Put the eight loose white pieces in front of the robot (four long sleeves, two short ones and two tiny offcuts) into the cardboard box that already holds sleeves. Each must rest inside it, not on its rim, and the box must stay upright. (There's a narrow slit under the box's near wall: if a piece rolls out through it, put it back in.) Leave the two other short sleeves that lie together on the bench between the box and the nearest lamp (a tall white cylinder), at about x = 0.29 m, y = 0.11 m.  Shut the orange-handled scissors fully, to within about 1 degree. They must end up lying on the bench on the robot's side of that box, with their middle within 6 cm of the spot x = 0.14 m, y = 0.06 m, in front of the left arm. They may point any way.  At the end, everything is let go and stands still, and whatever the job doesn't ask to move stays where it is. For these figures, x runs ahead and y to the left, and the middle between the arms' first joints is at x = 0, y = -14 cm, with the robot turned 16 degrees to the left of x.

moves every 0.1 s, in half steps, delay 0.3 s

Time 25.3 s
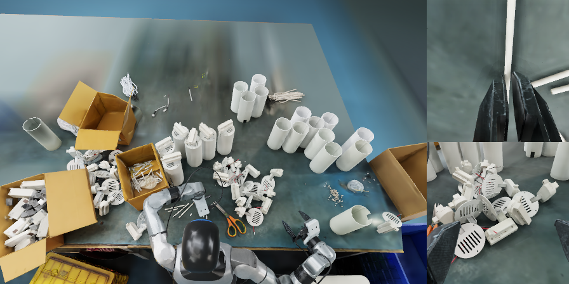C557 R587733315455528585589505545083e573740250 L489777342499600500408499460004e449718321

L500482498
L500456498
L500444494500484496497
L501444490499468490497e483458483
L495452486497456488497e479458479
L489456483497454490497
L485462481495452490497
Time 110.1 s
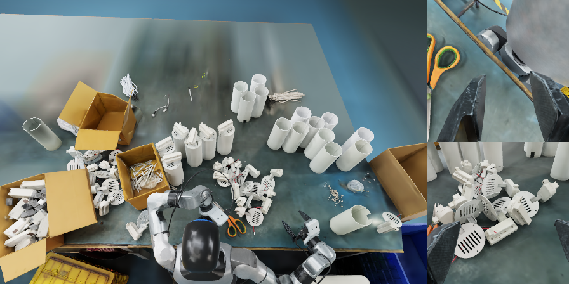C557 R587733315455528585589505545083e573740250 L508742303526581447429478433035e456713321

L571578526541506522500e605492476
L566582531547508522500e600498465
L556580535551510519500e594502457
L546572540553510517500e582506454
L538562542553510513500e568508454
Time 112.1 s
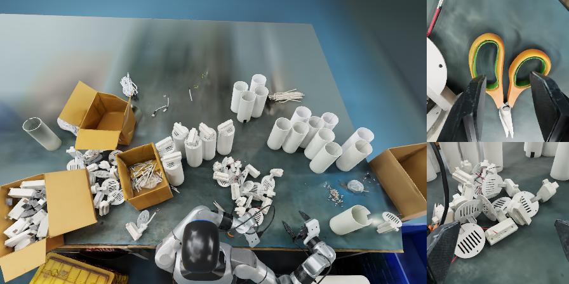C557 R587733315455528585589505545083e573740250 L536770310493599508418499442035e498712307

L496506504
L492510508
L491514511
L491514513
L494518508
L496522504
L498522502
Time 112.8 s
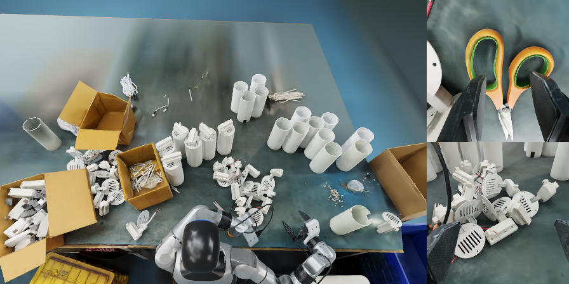C557 R587733315455528585589505545083e573740250 L535772311493599507419499442035e497713308

L500520500
L500514500
L500508500
L502504500500500500465
L502502498500502500465
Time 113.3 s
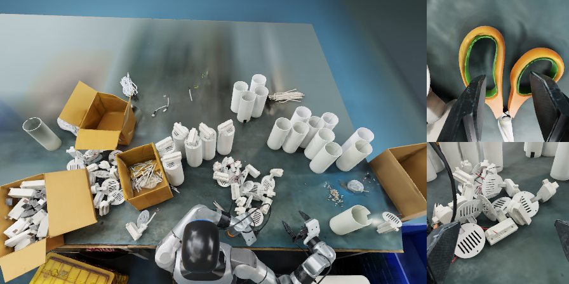C557 R587733315455528585589505545083e573740250 L534776312493599508419499442035e496716309

L502500498500500500480
L502500498500502500486
L500500498500502500486
L500500498500500500486
L500488498
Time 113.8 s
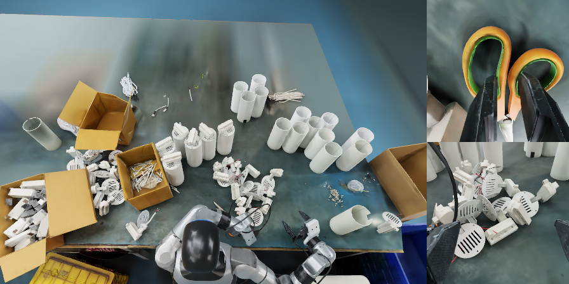C557 R587733315455528585589505545083e573740250 L534776312493599508419499442016e496716309

L500476498
L491464486488508499490
L479458475474512497490
L468452468466518496490
L466448462466520496490
L458442472466522494490
L451438483465522490490
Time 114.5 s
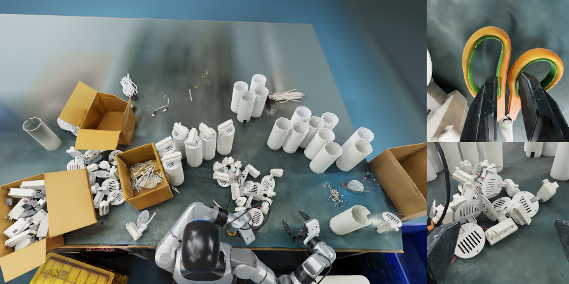C557 R587733315455528585589505545083e573740250 L532771312495600502417497445016e492713312

L440436501467520486490
L433436512471518484490
L456458504481514489490e438484507
L483478491492512494490e478486497
L499492486496506500490
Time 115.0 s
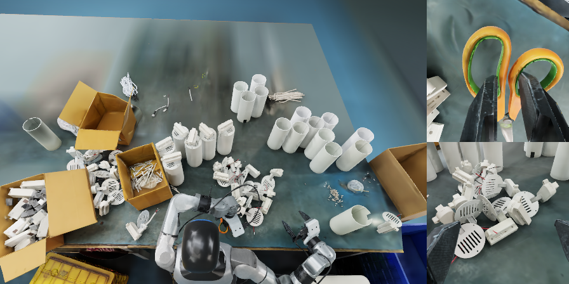C557 R587733315455528585589505545083e573740250 L521759313501598479411492456016e477708319

L502494492
L502494494
L502494494
L502494496
L502496496
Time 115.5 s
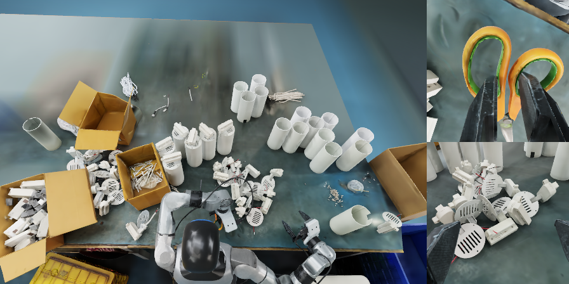C557 R587733315455528585589505545083e573740250 L517755313502596474408492461016e469707320

hold
hold
hold
L500500504500502498490e498502500
L497500512504504496490e488502503
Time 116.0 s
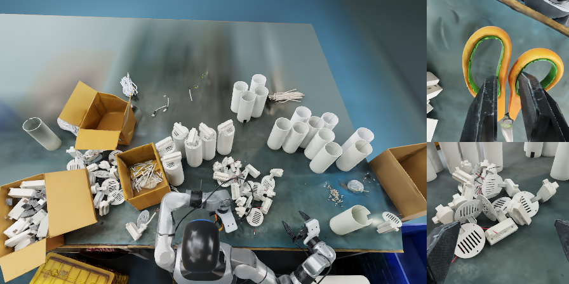C557 R587733315455528585589505545083e573740250 L517755313502596473408491461016e469706320

L491500524509506489490e476502503
L482500541517508485490e460502504
L474502547521514483490e450504503
L465506552525520483490e442508501
L457508554529522482490e434510497
L447510553533526482490e425512492
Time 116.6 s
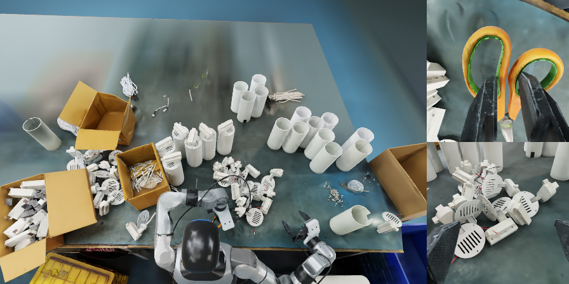C557 R587733315455528585589505545083e573740250 L515754317509597478407500464016e464706320

L436512545533530486490e421512484
L428518534534534490490e419514476
L419524522532536494490e418516468
L412530509530538498490e420518460
L405534493526538505490e423518452
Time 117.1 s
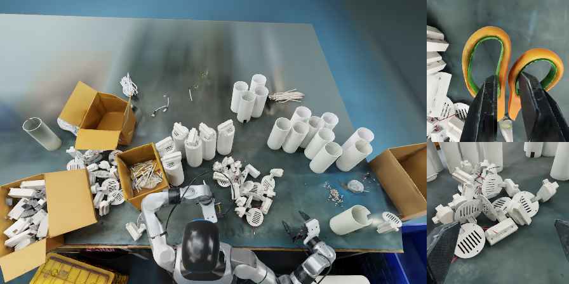C557 R587733315455528585589505545083e573740250 L504753328522598497404521481016e448708318

L403540477523540511490e431516446
L402544465517540515490e437516441
L401548453511538519490e445516437
L403548443505536522490e452514434
L407546437501534522490e460512434
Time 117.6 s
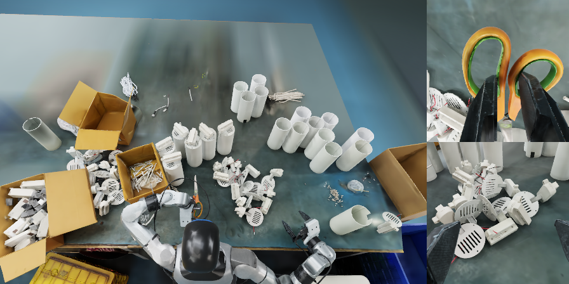C557 R587733315455528585589505545083e573740250 L484758329524596513403523509016e430711307

L414544432497532522490e469510438
L422542432493528522490e477508443
L432536435491524522490e483506453
L443532443489518519490e488506461
L457526450489514515490e492504470
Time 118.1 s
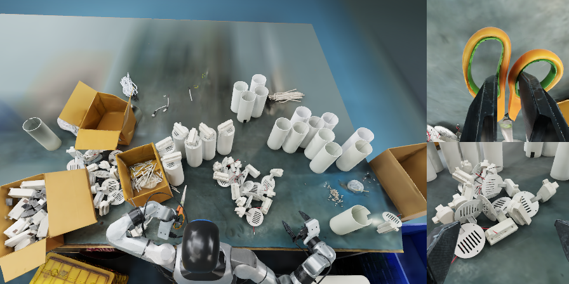C557 R587733315455528585589505545083e573740250 L464765318514598514406509532016e420713292

L472518465491510511490e495504482
L485512477492506506490e498502492
L493510484494502502490
L495508490
L495508490
